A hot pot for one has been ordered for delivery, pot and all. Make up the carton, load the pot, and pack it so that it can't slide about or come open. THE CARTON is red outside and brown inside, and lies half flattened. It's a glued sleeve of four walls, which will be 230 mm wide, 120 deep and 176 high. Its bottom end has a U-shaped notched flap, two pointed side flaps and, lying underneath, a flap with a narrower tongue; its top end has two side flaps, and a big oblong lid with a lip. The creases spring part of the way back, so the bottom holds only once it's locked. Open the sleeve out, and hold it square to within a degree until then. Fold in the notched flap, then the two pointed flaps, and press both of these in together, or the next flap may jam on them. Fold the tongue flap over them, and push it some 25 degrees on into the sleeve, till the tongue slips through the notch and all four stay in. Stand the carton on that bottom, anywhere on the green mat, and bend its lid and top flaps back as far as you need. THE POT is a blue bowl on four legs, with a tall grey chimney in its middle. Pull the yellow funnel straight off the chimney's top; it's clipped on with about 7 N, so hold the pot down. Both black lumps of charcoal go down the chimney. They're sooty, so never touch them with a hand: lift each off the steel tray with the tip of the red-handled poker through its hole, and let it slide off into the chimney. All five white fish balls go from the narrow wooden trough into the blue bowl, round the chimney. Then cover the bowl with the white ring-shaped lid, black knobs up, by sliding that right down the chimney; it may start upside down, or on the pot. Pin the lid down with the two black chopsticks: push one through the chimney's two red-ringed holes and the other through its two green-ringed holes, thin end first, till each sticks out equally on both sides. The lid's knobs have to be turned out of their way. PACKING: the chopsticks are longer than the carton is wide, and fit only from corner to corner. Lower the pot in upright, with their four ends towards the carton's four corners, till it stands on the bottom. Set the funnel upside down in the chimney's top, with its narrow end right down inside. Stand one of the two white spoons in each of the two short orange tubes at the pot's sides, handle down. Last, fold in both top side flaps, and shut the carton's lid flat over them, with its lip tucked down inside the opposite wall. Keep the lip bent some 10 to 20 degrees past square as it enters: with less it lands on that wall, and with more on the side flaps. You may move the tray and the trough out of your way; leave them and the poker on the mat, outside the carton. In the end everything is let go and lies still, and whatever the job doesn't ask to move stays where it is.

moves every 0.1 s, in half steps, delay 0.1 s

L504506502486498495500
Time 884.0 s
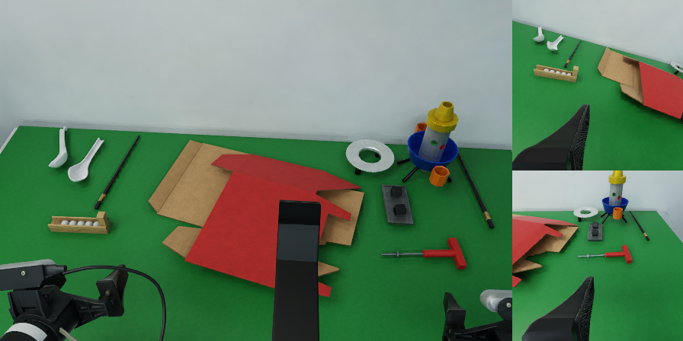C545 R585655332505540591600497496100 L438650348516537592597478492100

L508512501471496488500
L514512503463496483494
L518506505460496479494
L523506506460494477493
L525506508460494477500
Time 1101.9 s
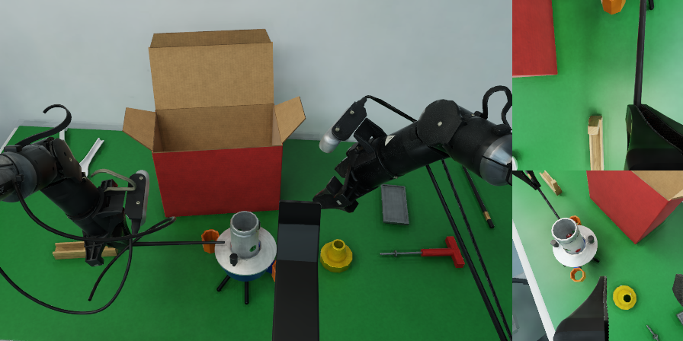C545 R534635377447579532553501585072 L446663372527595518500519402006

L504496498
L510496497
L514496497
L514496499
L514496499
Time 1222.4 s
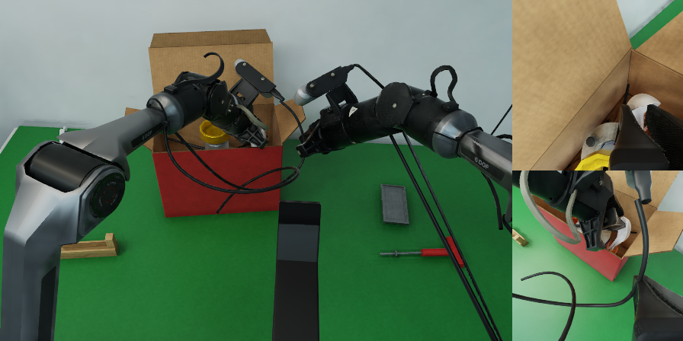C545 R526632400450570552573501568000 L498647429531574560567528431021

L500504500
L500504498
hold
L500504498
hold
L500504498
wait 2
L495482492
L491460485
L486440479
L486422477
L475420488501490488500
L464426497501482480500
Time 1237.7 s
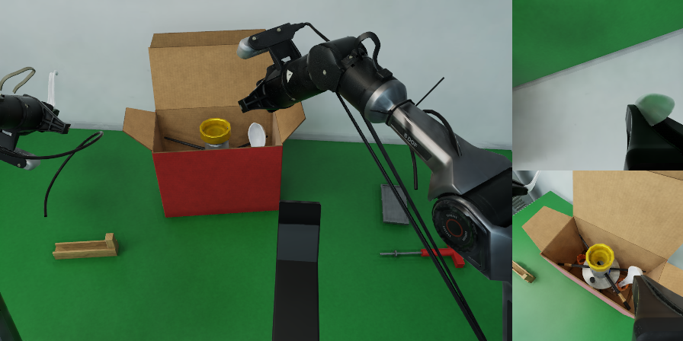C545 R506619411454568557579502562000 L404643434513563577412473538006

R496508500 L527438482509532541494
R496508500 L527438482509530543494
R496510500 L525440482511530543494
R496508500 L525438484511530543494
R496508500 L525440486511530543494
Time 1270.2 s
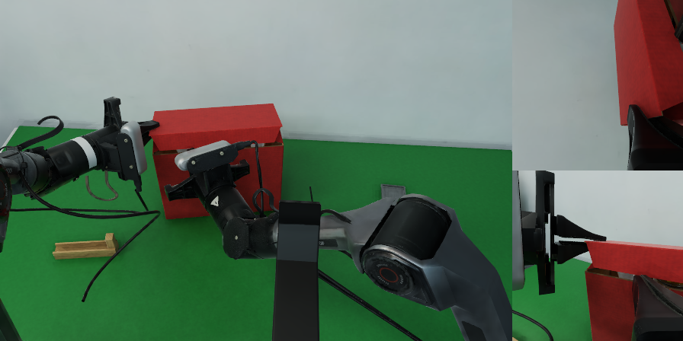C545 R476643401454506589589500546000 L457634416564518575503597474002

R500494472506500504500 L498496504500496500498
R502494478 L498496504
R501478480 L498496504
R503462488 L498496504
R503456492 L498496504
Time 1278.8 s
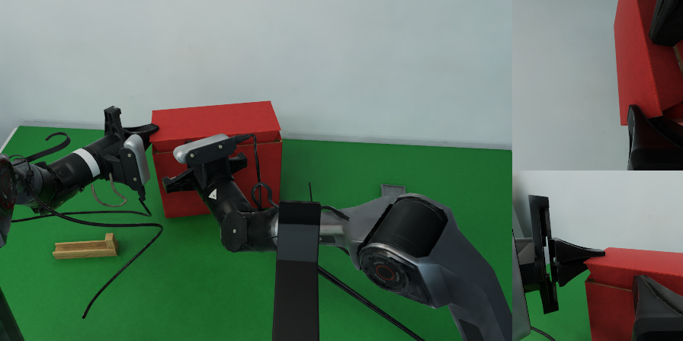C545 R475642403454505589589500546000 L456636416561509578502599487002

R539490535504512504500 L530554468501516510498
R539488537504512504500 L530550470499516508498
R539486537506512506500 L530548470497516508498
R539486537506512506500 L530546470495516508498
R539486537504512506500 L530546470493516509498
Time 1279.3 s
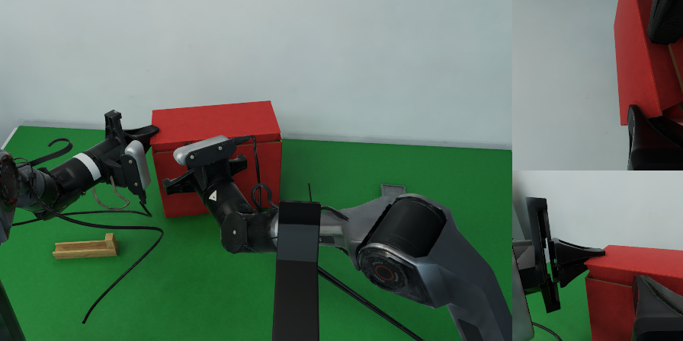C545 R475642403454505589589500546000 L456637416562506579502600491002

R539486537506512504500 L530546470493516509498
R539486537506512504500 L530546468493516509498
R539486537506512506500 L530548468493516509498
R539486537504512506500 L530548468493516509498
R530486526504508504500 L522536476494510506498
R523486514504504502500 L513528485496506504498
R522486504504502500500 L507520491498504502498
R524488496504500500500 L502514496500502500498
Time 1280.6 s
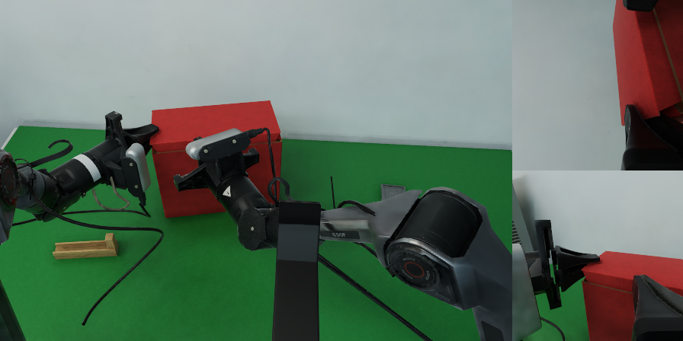C545 R480635401447507584585502553000 L456637416561505579500600494012

R505500510475476494500 L490520477494502498500
R496500506477480494500 L486520471494502498500
R495492508479482493500 L486518469494504498500
R503490514473486488500 L481512457494504500500
R511492517466488480500 L474506448494504500500
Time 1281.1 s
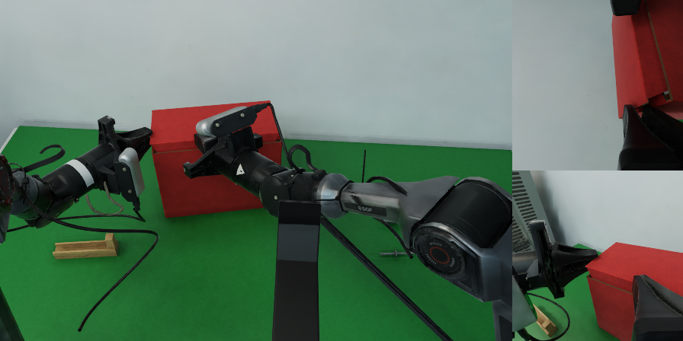C545 R480634403436524573576508565000 L453638412561506579500600493012

R517494517470498478500 L472498446492502501511
R519496517476506480500 L474486448492500499511
R521498519483514481500 L476478452492498499515
R522496522485518483500 L475478454490496499509
R520508523489526481500 L468478446488494501522
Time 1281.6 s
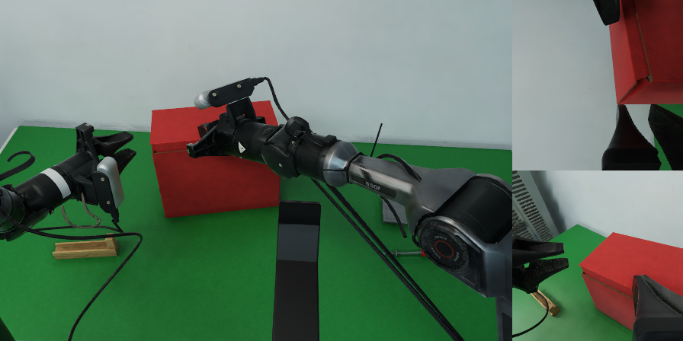C545 R484630406442544569579508561000 L446633403558509581497600491031

R511526515490530479500 L459476439486492503518
R507534512493528480500 L464480442486492501510
R507542508497522486500 L481492461488496499500
R506544506499516490500 L495504480490500497500
R504548504500510494500 L501510490492502497500
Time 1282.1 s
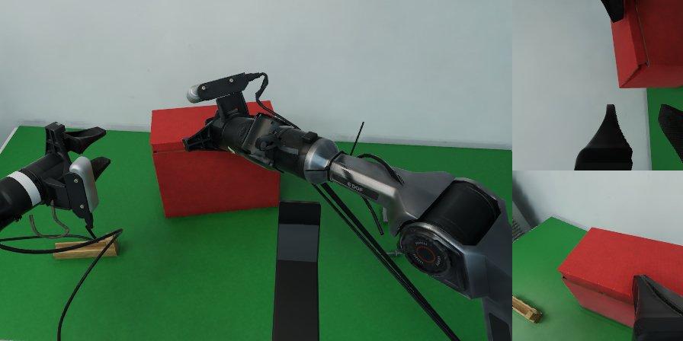C545 R485633408458551575588502548000 L439627395553514583494599487049

R504554502498508494500 L502512494494502496500
R506558500496504494500 L504510494496502496500
R504558500494504494500 L504510496496502496500
R504562498494502494500 L504510496496502496500
R506572498491502493500 L502508496496502496500
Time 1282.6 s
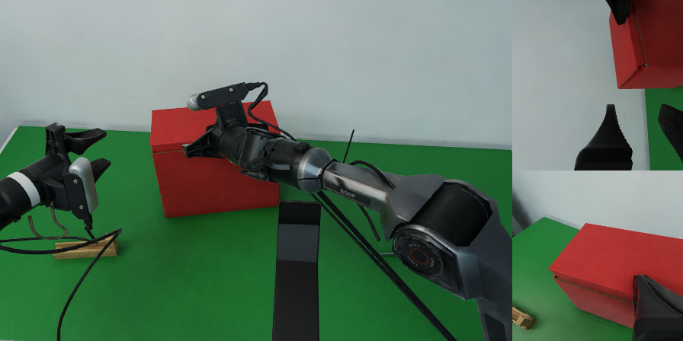C545 R485636408460550577589501545000 L439628395554515583494599486049

R506570498491502493500 L502508496496500496500
R506560498491502493500 L504508496496502496500
R506548500493502492500 L504510494496502496500
R506544500493502492500 L502508494496500496500
R504520500496500494500 L502508496496502496500
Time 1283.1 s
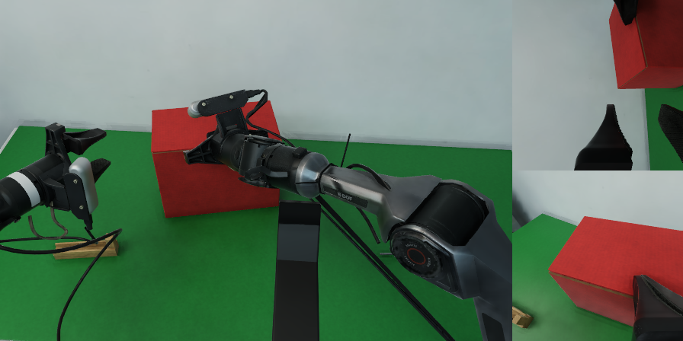C545 R485640408461551576589501545000 L439628395554515583494599486049

R500496500498500496500 L504508496496502496500
R500474500500500498500 L504508496496502494500
R498452500502500502500 L504508496496502494500
R507438481504498502515 L502508496496502496500
R517426463504500502515 L502508496496502496500
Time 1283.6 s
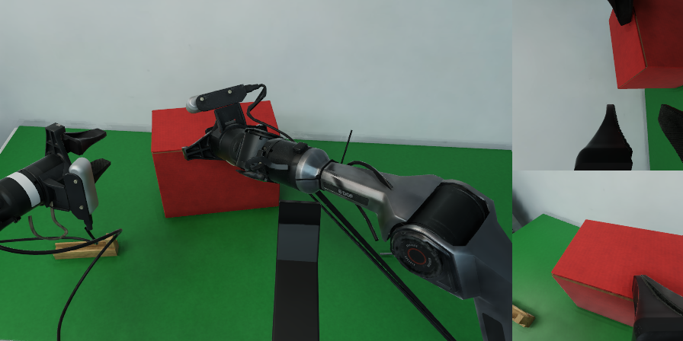C545 R485635407460551576589501546003 L439628395554515583494599486049

R517438461502500502511 L504508496496502496500
R521448454500500500519 L504508496496502494500
R525460452498500498518 L504508496496502494500
R527464452496500496509 L504508496496502496500
R518476467 L504508496496502496500
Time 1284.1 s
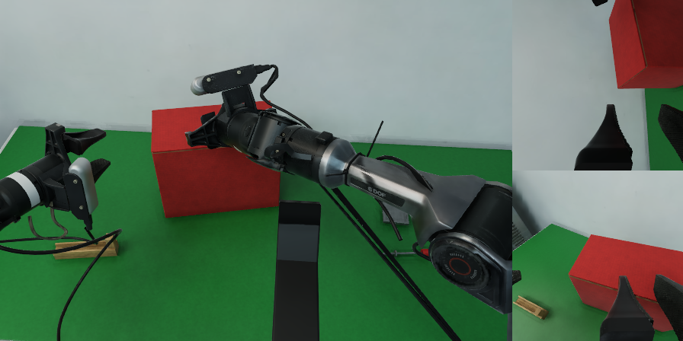C545 R489622400459549577589501546031 L439628395554515583494599486049

R514480473498500498518 L504508496496502494500
R514486475498500498518 L502508496496502496500
R514486475498500498509 L504508496496502496500
R512486477 L504508496496502496500
R509490479 L504508496496502496500
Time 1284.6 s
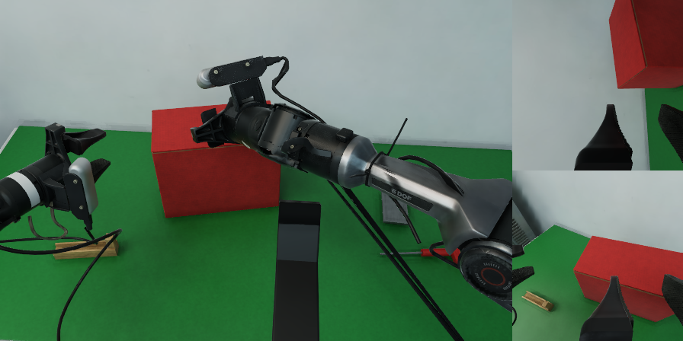C545 R492615394459549577589502546049 L439628395554515583494599486049

R509494481 L502508496496502496500
R507496483 L504508496496502494500
R507498485 L504508496496502496500
R509496485 L504508496496502496500
R507498487 L504508496496502496500
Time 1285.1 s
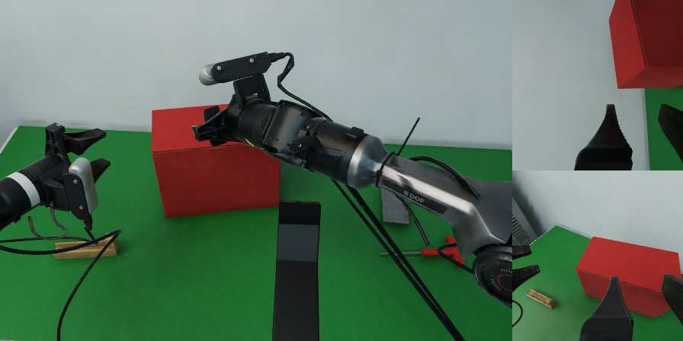C545 R493613391459549577589502546049 L439628395554515583494599486049

R505502492 L502508496496502494500
R502506494 L502508496496502496500
R502508496 L504508496496502496500
R502508496 L504508496496502496500
R502508496 L504508496496502494500
R502508496 L504508496496502496500
R502508496 L504508496496502496500
R502506496 L504508496496502496500
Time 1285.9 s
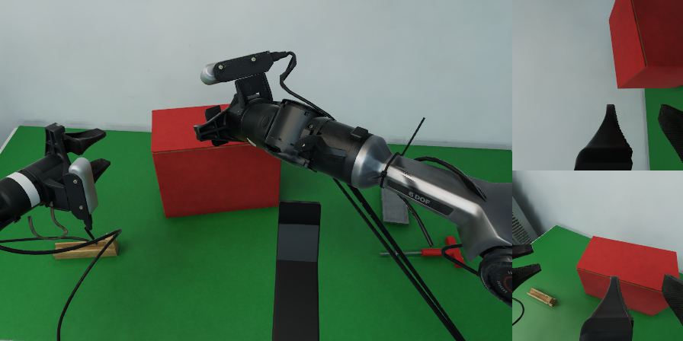C545 R493612391459549577589502546049 L439628395554515583494599486049

R502504498 L502508496496502496500
L502508496496502496500
L504508496496502494500
L504508496496502494500
L504508496496502494500
L504508496496502494500
L504508496496502494500
L504508496496502494500
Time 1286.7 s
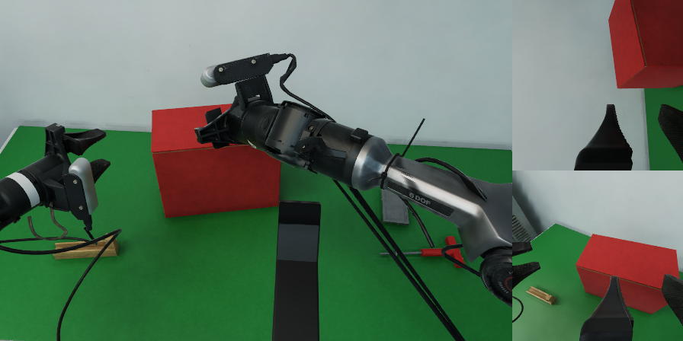C545 R493613390459550577589501546049 L439628395554515583494599486049

L504506498
L504506498
L502504500
hold
hold
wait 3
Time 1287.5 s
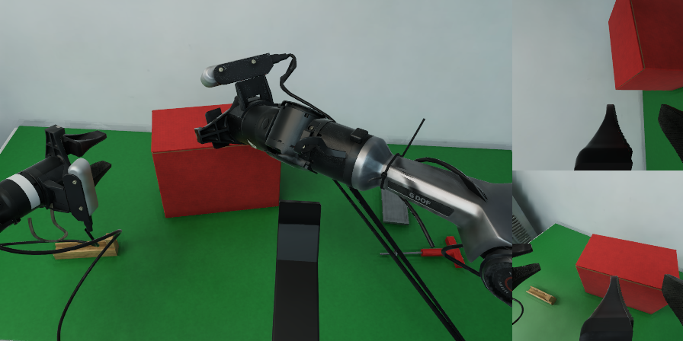C545 R493613390459550577589501546049 L440629394554515583496599484049

hold
hold
hold
hold
hold
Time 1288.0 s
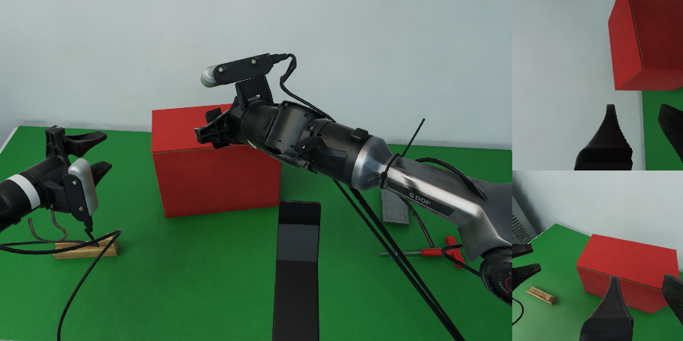C545 R493613390459550577589501546049 L440629394555515582496599484049

hold
hold
hold
hold
hold
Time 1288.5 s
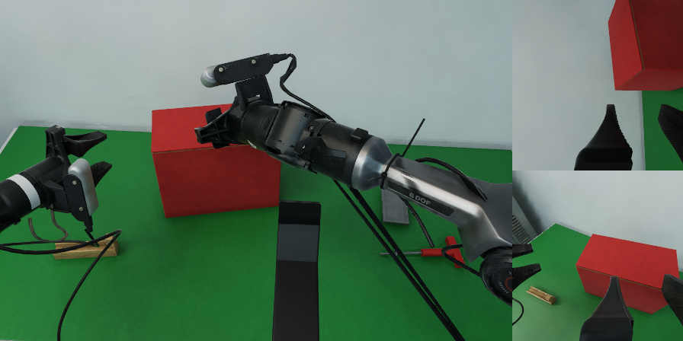C545 R493613390459550577589501546049 L440629394555515582496599484049

done
